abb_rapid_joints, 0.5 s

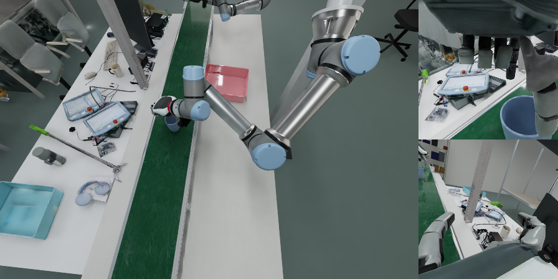R joints 69 -81 99 -192 -62 -17, 768 -591 405, 53 85 -3, 82 -50 29, 99, tips 21 77 195, 20 190 193, 5 133 125, -17 130 124, -39 129 119. L joints -85 -121 -98 43 131 111, 693 512 331, 0 -2 -100, 86 -51 1, 99, tips -29 70 199, -31 183 197, -13 128 130, 9 128 128, 30 129 121. Camera 438 1043 1105, 3 -45 -89, -100 -6 0
T_ROB_R: MoveAbsJ [69.1,-81.0,98.5,-191.5,-61.9,-16.8], vmax, fine, tool0;
T_ROB_R: g_MoveTo 99.0;
T_ROB_R: Set_thumb [21.3,77.2,194.9];
T_ROB_R: Set_index [20.3,189.6,192.6];
T_ROB_R: Set_middle [4.7,132.9,124.6];
T_ROB_R: Set_ring [-17.3,129.8,124.0];
T_ROB_R: Set_little [-38.7,128.9,118.6];
T_ROB_L: MoveAbsJ [-85.2,-120.9,-98.4,43.3,131.2,111.3], vmax, fine, tool0;
T_ROB_L: g_MoveTo 99.0;
T_ROB_L: Set_thumb [-28.7,69.9,199.3];
T_ROB_L: Set_index [-31.0,182.5,197.5];
T_ROB_L: Set_middle [-12.7,127.5,130.1];
T_ROB_L: Set_ring [9.4,127.8,128.1];
T_ROB_L: Set_little [30.5,129.1,120.9];

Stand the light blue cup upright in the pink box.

T_ROB_L: MoveAbsJ [-85.0,-121.4,-98.3,44.3,131.6,113.0], vmax, fine, tool0;
